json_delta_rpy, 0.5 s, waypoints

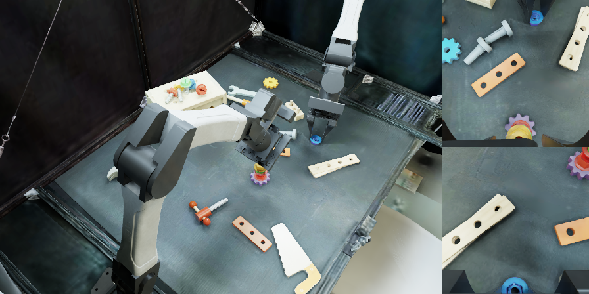R -83 -203 19, -17 55 -82, 96 29 0, 30. L -23 23 68, -4 -56 -82, -100 7 0, 59. Camera -329 597 833, 41 -54 -74, -79 -61 0

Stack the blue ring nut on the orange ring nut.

{"right": {"position": {"x": 11.1, "y": 46.9, "z": 87.1}, "rotation": {"roll": 5.0, "pitch": 1.7, "yaw": -3.4}, "grip": 0.00}, "left": {"position": {"x": 0.8, "y": 22.8, "z": 52.1}, "rotation": {"roll": -4.5, "pitch": 0.3, "yaw": 0.0}}}
